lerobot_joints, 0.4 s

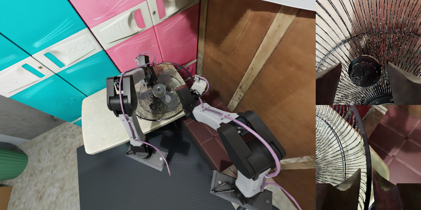R joints 48 112 67 1 34 45, 377 80 66, 82 7 -57, -8 -97 -24, 18. L joints 17 115 78 -18 -14 -19, 444 397 48, 46 39 -80, 65 -76 -1, 72. Camera -7 -12 730, 37 35 -86, 35 -91 -22
{"right_j1.pos": 48.2, "right_j2.pos": 112.5, "right_j3.pos": 67.0, "right_j4.pos": 1.4, "right_j5.pos": 34.3, "right_j6.pos": 45.1, "right_grip.pos": 20, "left_j1.pos": 17.1, "left_j2.pos": 115.3, "left_j3.pos": 77.8, "left_j4.pos": -17.9, "left_j5.pos": -13.9, "left_j6.pos": -18.9, "left_grip.pos": 83}

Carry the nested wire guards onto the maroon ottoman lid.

{"right_j1.pos": 46.9, "right_j2.pos": 111.2, "right_j3.pos": 65.9, "right_j4.pos": 0.2, "right_j5.pos": 35.7, "right_j6.pos": 41.9, "right_grip.pos": 0, "left_j1.pos": 16.7, "left_j2.pos": 115.8, "left_j3.pos": 78.4, "left_j4.pos": -17.6, "left_j5.pos": -14.1, "left_j6.pos": -19.0, "left_grip.pos": 84}
